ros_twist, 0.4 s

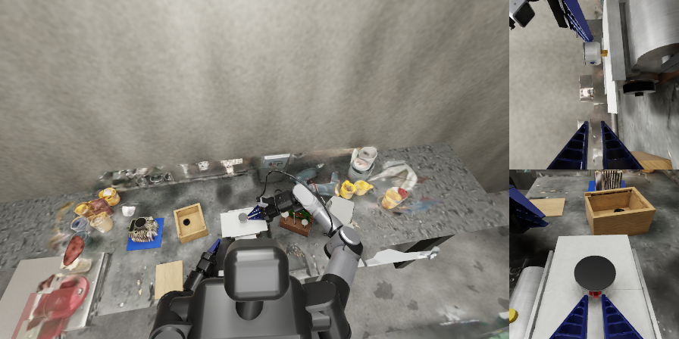R 432 -7 119, -11 89 -44, 99 13 0, 16. L 321 132 112, 87 -49 -1, 0 3 -100, 15. Camera -106 -21 1155, 62 -2 -78, -5 -100 -1

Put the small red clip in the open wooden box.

right_twist: {linear: {x: -0.001, y: 0.012, z: -0.008}, angular: {x: 0.00, y: 0.00, z: 0.00}}
right_gripper: {position: 0.016}
left_twist: {linear: {x: 0.000, y: 0.000, z: 0.000}, angular: {x: 0.00, y: 0.00, z: 0.00}}
left_gripper: {position: 0.015}
